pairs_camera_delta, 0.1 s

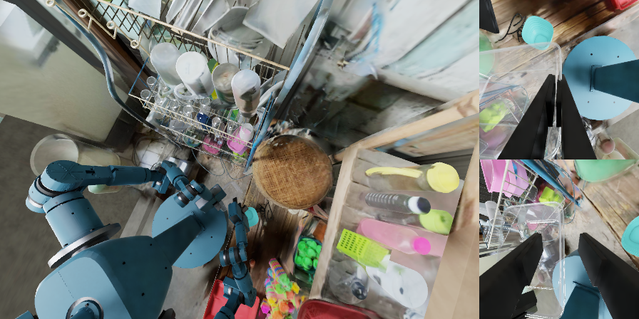R -14 242 918, -10 -45 89, 47 76 44, 40. L -121 249 905, 17 48 86, -76 62 -20, 2. Camera 1256, 0 -15 -99

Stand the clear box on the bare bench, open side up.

R: position x=-4 y=-3 z=+8 rotation rx=+0.2 ry=-0.6 rz=-0.4 grip=+1 | L: position x=+0 y=+0 z=+0 grip=-2
